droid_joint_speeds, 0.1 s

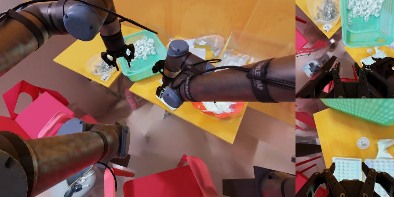R joints -26 -118 -108 -37 96 7, 365 110 9, -1 17 -99, 83 -54 -10, 87. L joints -82 -68 -122 -82 90 -23, 337 299 220, -1 0 -100, 51 -86 -1, 51. Camera -60 26 657, 48 23 -85, 25 -96 -12

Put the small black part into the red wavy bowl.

[0.00, 0.09, -0.08, -0.17, 0.02, 0.01, 0.00, 0.00, 0.00, 0.00, 0.00, 0.00, 0.00, 0.43]
